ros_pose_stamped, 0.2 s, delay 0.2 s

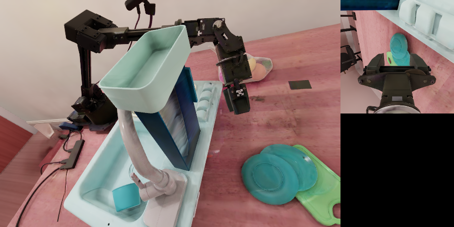R 471 -104 128, 18 -67 -72, -10 72 -69, 53. Camera 440 -325 378, -32 62 -72, 94 15 -29
pose: {position: {x: 0.4705, y: -0.1040, z: 0.1282}, orientation: {x: -0.081, y: 0.924, z: -0.367, w: 0.065}}
gripper: {position: 0.0532}

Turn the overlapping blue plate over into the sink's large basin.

pose: {position: {x: 0.4826, y: -0.1308, z: 0.0830}, orientation: {x: -0.062, y: 0.912, z: -0.403, w: 0.040}}
